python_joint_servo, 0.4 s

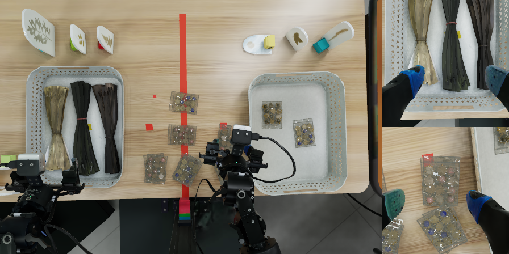R joints -9 8 -17 102 4 -28 -64, 251 -132 76, 42 -8 -90, -18 -98 0, 69. L joints 37 -41 -24 114 -46 -2 50, 226 295 153, 57 -2 -82, -2 -100 1, 69. Camera 302 -13 855, 0 -1 -100, -3 -100 1
right.servo_j([-0.160, 0.132, -0.299, 1.777, 0.073, -0.487, -1.116])
right.gripper.move(0.069)
left.servo_j([0.648, -0.710, -0.413, 1.991, -0.811, -0.033, 0.880])
left.gripper.move(0.069)

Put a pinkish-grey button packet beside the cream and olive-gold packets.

right.servo_j([-0.158, 0.088, -0.278, 1.547, 0.135, -0.463, -0.882])
right.gripper.move(0.070)
left.gripper.move(0.070)
